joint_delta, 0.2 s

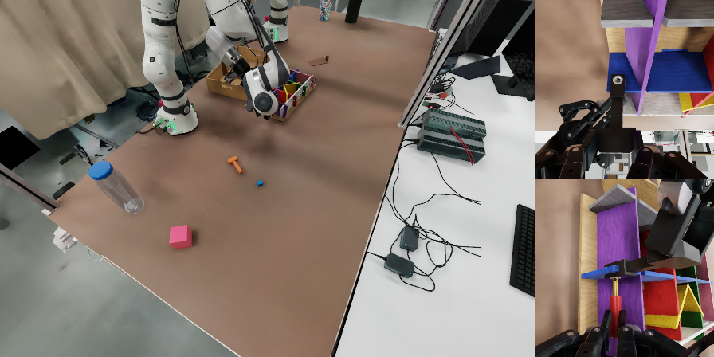R joints 39 20 -24 -138 72 118 134, 369 -257 70, -27 71 -64, 7 68 73, 11. L joints -81 59 -2 -62 65 116 70, 303 -246 144, 82 -6 -58, 7 100 0, 44. Camera 852 -1152 858, -30 50 -81, 88 48 -2

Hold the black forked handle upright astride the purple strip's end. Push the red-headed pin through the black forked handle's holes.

R502490499492499504500489 L500500500500500500500460
